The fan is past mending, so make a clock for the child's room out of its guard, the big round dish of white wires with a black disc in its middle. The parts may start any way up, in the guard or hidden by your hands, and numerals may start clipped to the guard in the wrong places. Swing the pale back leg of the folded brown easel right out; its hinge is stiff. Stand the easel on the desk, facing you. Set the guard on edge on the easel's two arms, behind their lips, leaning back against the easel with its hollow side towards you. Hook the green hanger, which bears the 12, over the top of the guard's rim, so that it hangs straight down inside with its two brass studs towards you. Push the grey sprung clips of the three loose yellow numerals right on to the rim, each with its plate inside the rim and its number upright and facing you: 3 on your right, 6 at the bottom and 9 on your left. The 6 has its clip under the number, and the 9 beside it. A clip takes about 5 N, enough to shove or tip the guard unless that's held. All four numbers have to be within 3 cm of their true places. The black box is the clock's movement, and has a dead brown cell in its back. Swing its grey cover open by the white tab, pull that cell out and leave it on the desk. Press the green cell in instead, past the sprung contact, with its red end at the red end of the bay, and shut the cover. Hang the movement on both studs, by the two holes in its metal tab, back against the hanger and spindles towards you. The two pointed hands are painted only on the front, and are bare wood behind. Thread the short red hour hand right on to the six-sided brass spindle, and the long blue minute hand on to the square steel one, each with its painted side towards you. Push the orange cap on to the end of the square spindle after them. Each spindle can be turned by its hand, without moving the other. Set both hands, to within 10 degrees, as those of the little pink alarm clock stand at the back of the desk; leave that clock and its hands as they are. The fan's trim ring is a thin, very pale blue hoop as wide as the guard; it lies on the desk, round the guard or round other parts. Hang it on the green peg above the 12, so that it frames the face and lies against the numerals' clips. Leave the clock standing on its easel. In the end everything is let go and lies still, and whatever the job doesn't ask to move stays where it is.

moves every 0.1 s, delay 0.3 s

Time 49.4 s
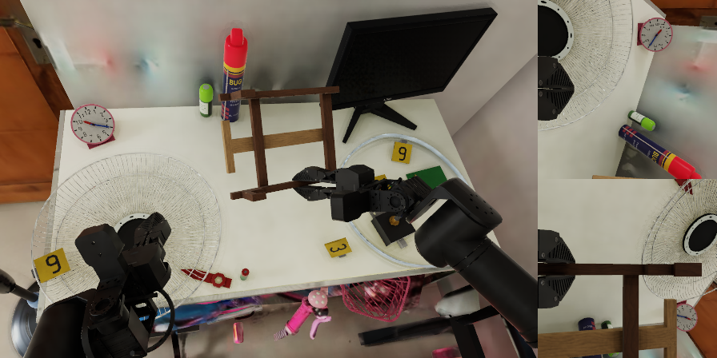C561 R542685349443573537476442578014e627629251 L472676322500558581594472521000e424684212

R500492505507492492490 L535490513509509505500
R500490506507493493490 L533492511508508504500
R500489506508493493490 L534492510508508503500
R500490505508492492490 L535493511509509503500
R499491504507493493490 L532495509508508503500
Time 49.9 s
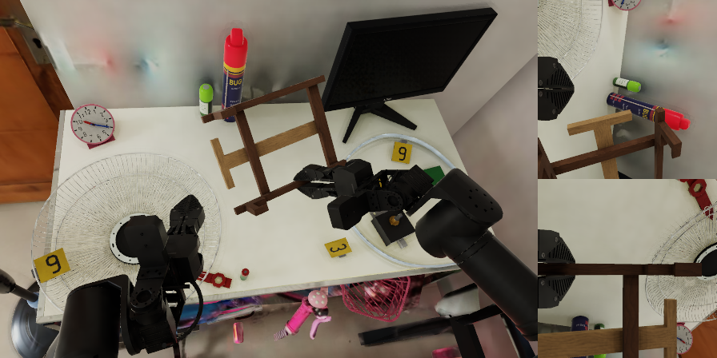C561 R543684350449577538457439567014e626629253 L488670328507546588598479503000e426683221

R499490505508493493490 L531496508509508503500
R499489504509492492490 L535496509510509502500e495495513
R498489503507493493490 L529499506508508502500
R498489503507493493490 L529498507509508502500
R497488503509492492490 L533497508510509501500
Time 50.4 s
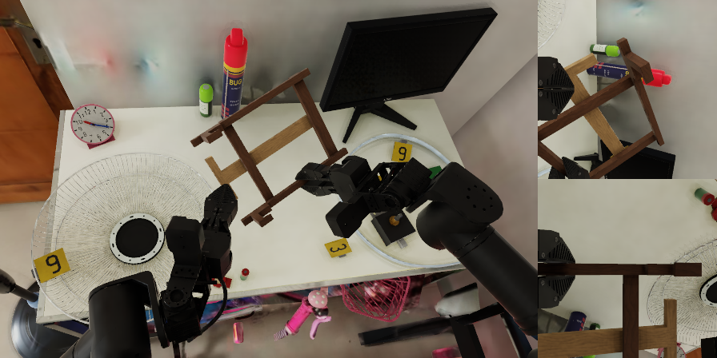C561 R544682350456580540439440552014e625629255 L505666333520531593598484485000e427682227

R497488502508493493490 L528500506507508501500
R497487502508493492490 L514501503503503501500
R499486502510492489490 L503501501
R497483501511491487490
R497483501512491487490 Le495496505
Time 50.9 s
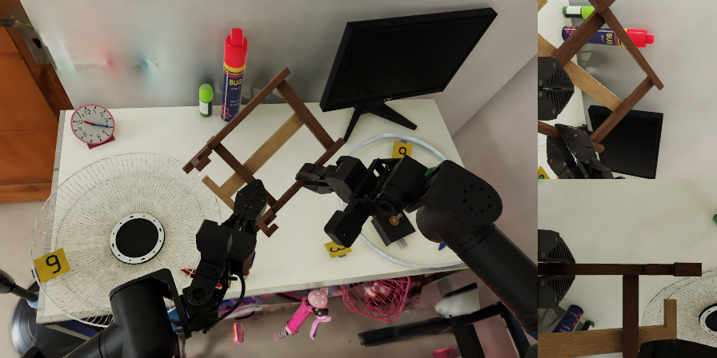C561 R544680349463582544424446537014e625628256 L518665336530519593595488472000e426680231

R497482501512492488490 Le494496506
R498483500512492488490
R499482501512493487490
R500482501512494486490
R499481501513495487490
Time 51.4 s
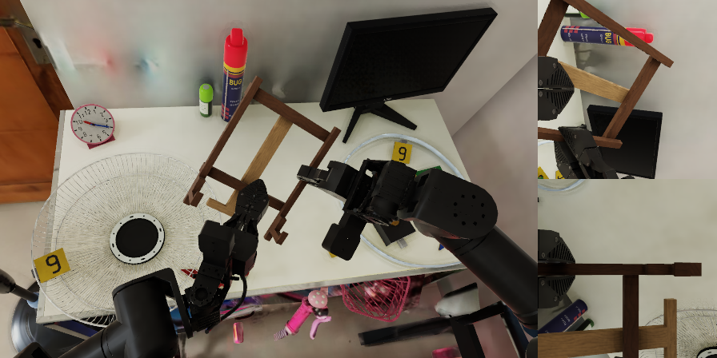C561 R544675348476580555409462515014e625627257 L518665336530518594595488472000e426680232

R499481500514496488490
R500483500514497489490
R501485501512498491490
R501488501509499493490 Le495496505
R500491501505499497490 Le495496505
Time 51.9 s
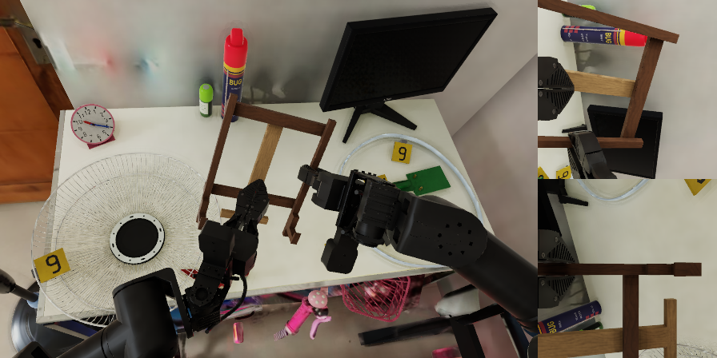C561 R546669348490571570401485502014e625626257 L518665336530519594595488472000e425679233

R500491502506499497490
R502489503508499495490
R501489501508499495490
R501489501508499495490
R501492501505500497490
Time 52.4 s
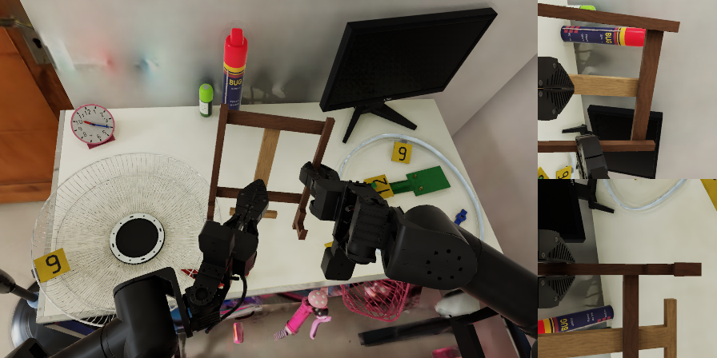C561 R546666348495563578400495498014e625625257 L518665336530519594595489472000e424678234

R500495501
R500495503
R499494503
R499494503
R499494503
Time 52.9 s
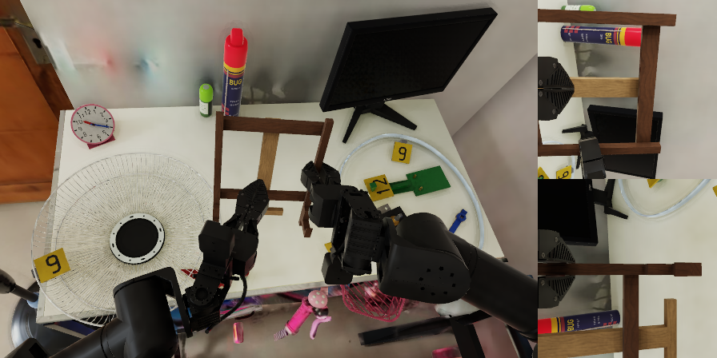C561 R547665347498559581400501497014e625625256 L518665336530519594595489472000e424678234

R499494503
R499494503
R500496502
R500497502
R500498501
R500498501
R500498501
R500498501
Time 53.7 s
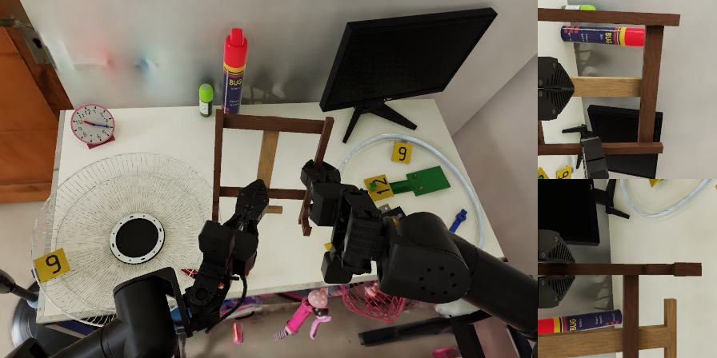C561 R547663348498558582400500497014e625625257 L518665336530519594595489472000e425678234

R500498501
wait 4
L504503515501501500500
L507506529502501499500
L505506527
L503507525
L504506527
L501505529
L498504529
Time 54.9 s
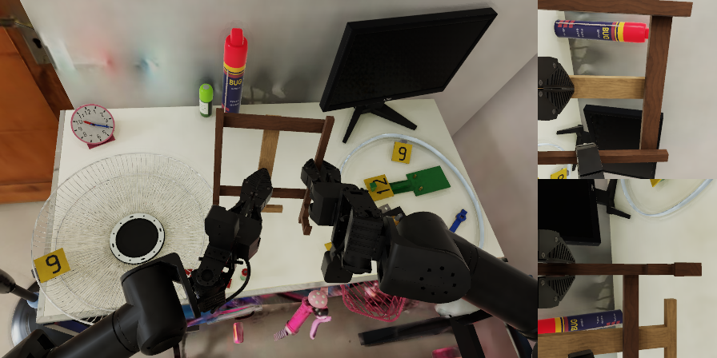C561 R547663348498558582400500497014e625625257 L521668346532517593595488470000e428677238

L496501529
L496498529e503489518
L496495528e502487520
L496492528
L497489527
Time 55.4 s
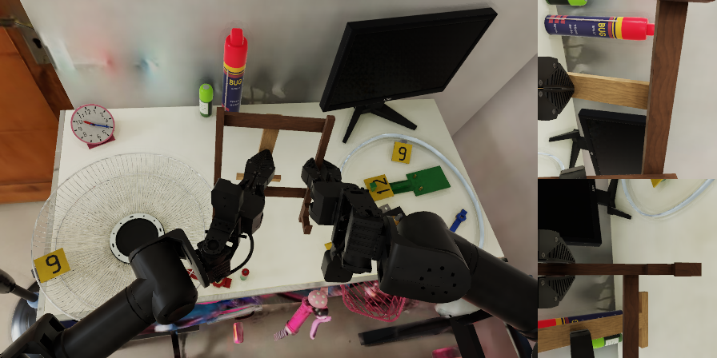C561 R547663348498557582400500498014e625625257 L522670359532517593595487470000e433674245

L497486526
L496492502
L495498477e483503492
L498504471e481505489
L501505468
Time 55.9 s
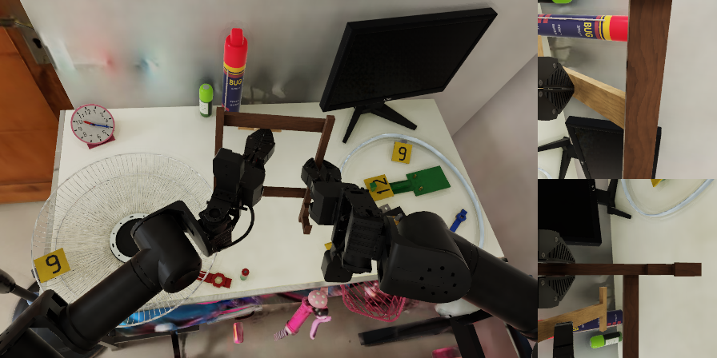C561 R547663348498558582400500497014e625625257 L520666369531517594595488471000e434670251

L500504464
L500505469
L500502468
L499498468
L500498470
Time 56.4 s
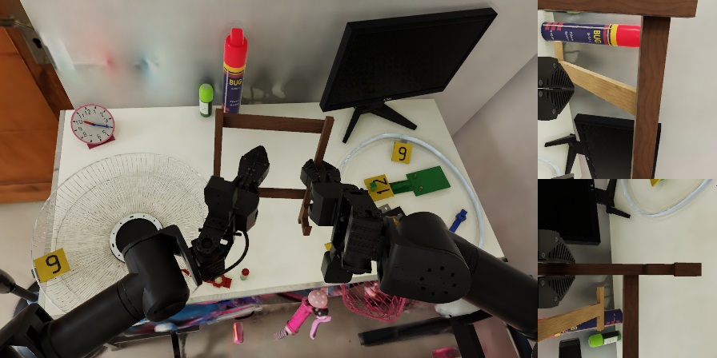C561 R547663348498558582400500497014e625625257 L518667354531517594595488471000e426672245

L501498482
L500499486
L499498485
L500499484
L500499487
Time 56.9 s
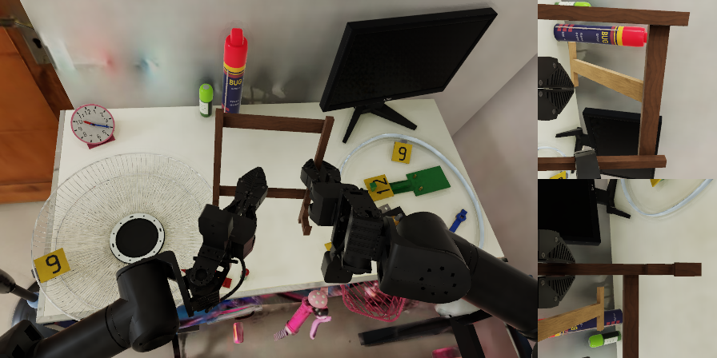C561 R547663348498558582400500497014e625625257 L517666343531516594595488471000e422674239

L500499489
L500499491
L501499491
L500500492
L500500492
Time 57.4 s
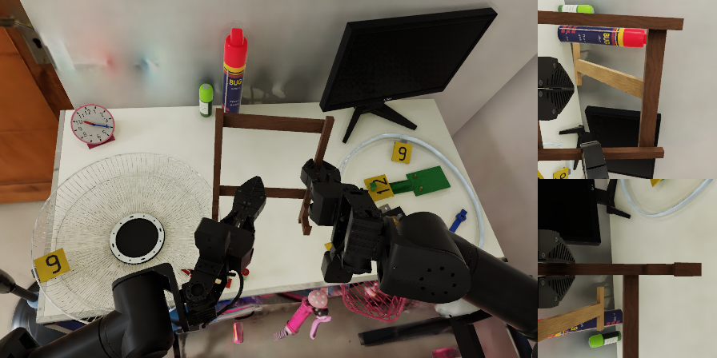C561 R547663348498558582400500497014e625625257 L517665337531517594595488471000e420675237

L500500494
L501500496
hold
hold
hold
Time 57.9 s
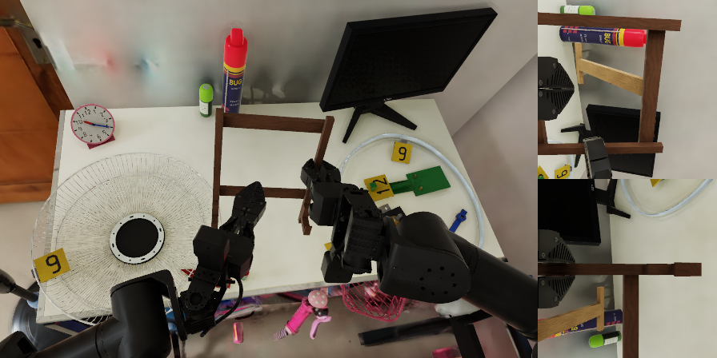C561 R547663348498558582400500497014e625626258 L517665335531517594595488471000e417675235

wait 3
R507501514498503499490 L485503501498501500534
R513502527496506498490 L471506501496502501534
R514500534495508498490 L462505503495502501528
R506499521497504499490 L478501501497501500511
R503508518498499501490 L477501503498501500500
R506520520498496502490 L472506501495503500500
R512525525498497501490 L461506504494502501500
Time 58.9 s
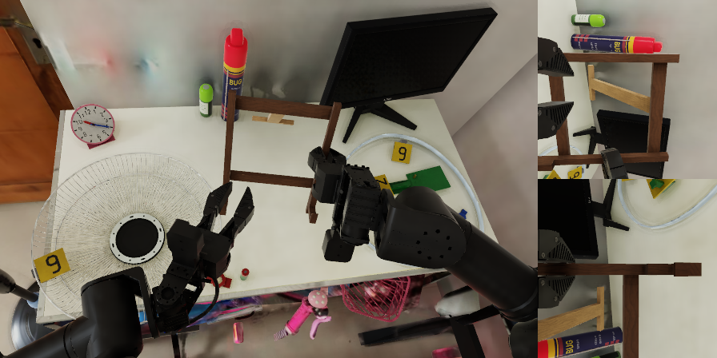C561 R552664358507562578400503506014e621629262 L505668335533523592594488469033e408671232

R509528516 L464504504494503501500e476486487
R504530508498499501490 L464505505494503501500e478486487
R500532504498498502490 L463506505494502501500
R502528502 L463507505494503501500
R500524499 L463508506494503501500
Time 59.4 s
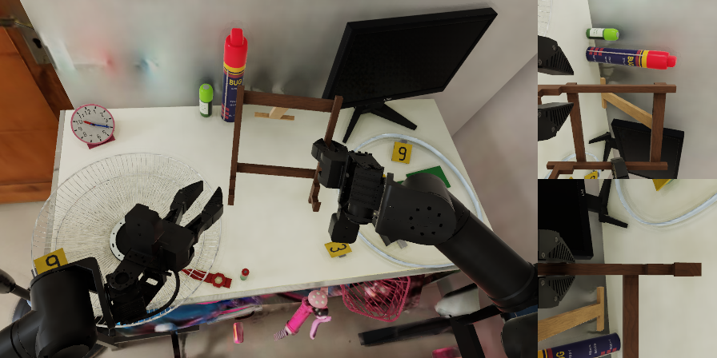C561 R555675368501564577400500501014e619631264 L490672335539533586592484464033e396664227

R497521498 L462507507494502502500
R498516498 L463507506493503502500
R498512498 L462507507493504501500
R498509499 L461507508493503501500
R498506499499500500531 L462508508493503502500e492487499
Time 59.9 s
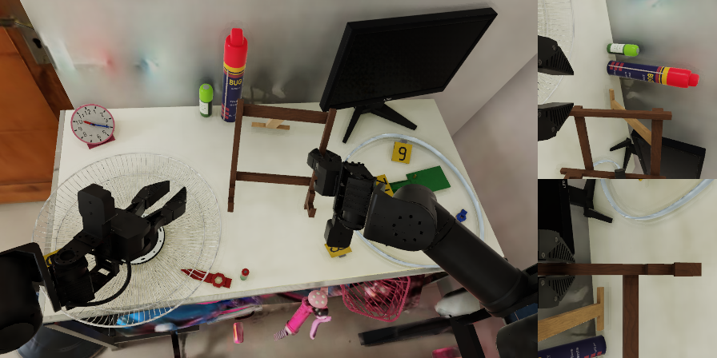C561 R556686368501564577400500501014e619634263 L473678336544545577590481460033e386654223

R498503499499500500531 L463508507493503502500e494489501
R499502499499500500527 L462507507492503501500
R499503498499499500511 L462507507492503501500
R499503497 L462507507493503501500
R499503497 L463509506493503501500
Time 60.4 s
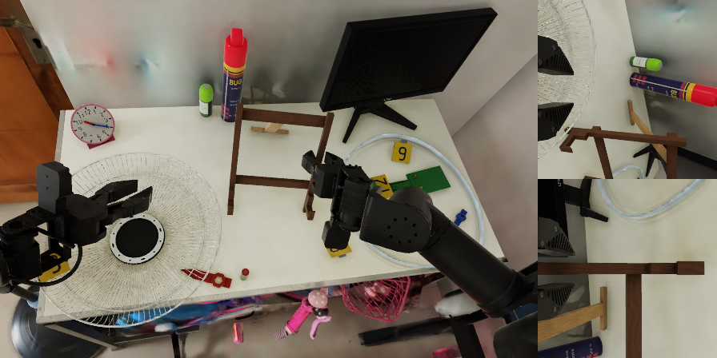C561 R556687369501564577400500501041e618635263 L456684338549557566587477456033e381646223

R499503497 L463510506492502501500
R499503497 L464509506492502501500
R499503497 L465509506493503500500
R499503497 L465509506493503500500
R499503498 L465510506492502501500
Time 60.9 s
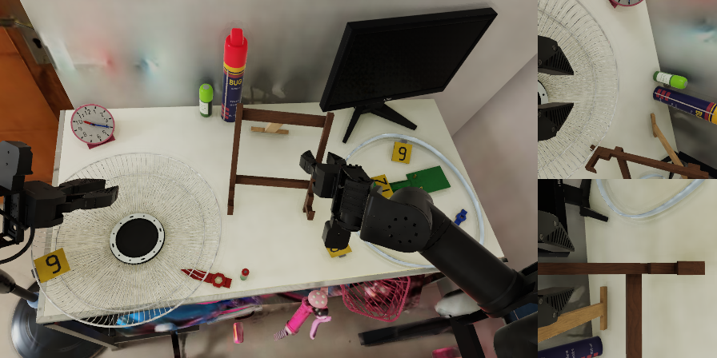C561 R556687369501564577400500501044e619634263 L437690340551567553584472454033e379641227

R499502498 L467509507493502501500
L467510507493502500500
L466512506493502500500
L469510507494502500500
L480505506496501500500
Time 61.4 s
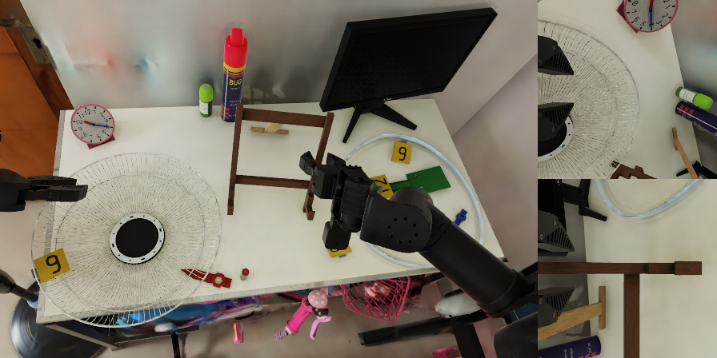C561 R556688368500565576400500500044e619634263 L420696341554574540582467453033e381637235

L485504505497501500500
L485505504497501500500
L485505504497501500500
L487503504498501500500
L490502504498500500500
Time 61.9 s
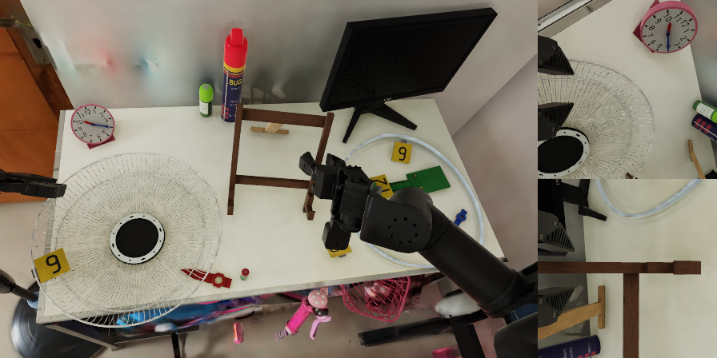C561 R556688368500565576400500500044e619634263 L409701343555578532580463453033e385635243

L492501503
L494501504499500500500
L494501503
L495500503499501500500
L493501502
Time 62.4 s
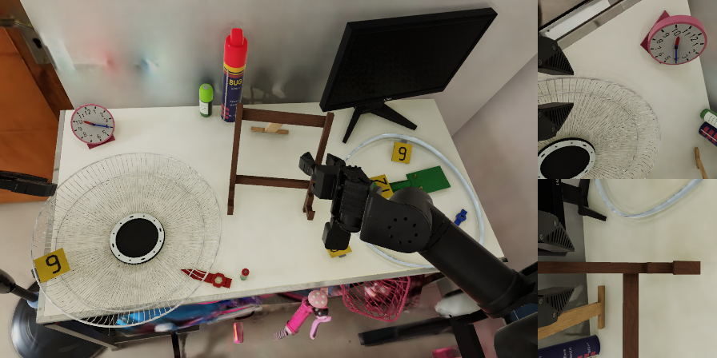C561 R556688368500565576400500500044e619634263 L404703344555579528580461454033e389634248

L496500503
L498499502
L501498502
L501498501
L501498501
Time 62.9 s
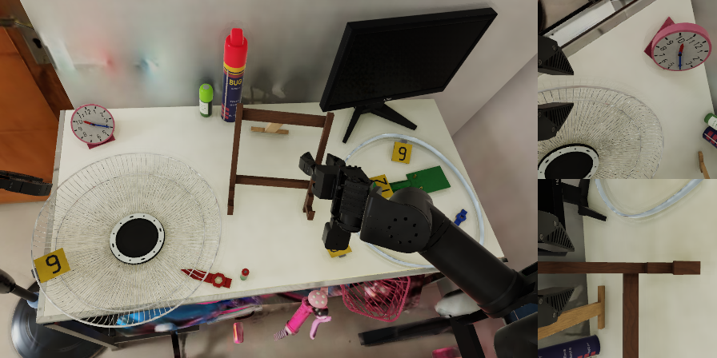C561 R556688368500565576400500500044e619634262 L402704344555579527580461454033e391633251

L501498501
L501498501
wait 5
R500491489 L505507504
R500481477 L510515507
R501479477 L513518507
R506486483499507500488 L511519506
R510491486498513500488 L511520506
